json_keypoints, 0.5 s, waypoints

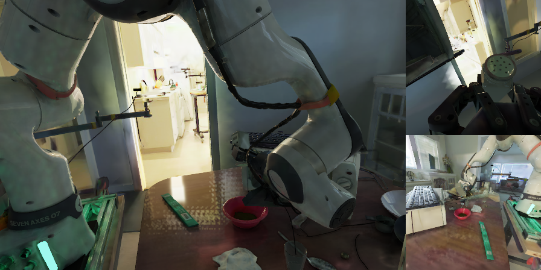R 496 123 248, -14 99 5, -92 -15 36, 43. Camera 242 -486 493, 21 94 -28, 97 -24 -8
{"arm": {"points": [513.2, 4.1, 241.4, 525.0, 127.6, 236.3, 466.8, 117.8, 259.3]}}

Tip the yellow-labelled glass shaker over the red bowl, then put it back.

{"arm": {"points": [511.3, 5.9, 234.5, 507.1, 126.4, 237.4, 484.4, 123.0, 244.1]}}
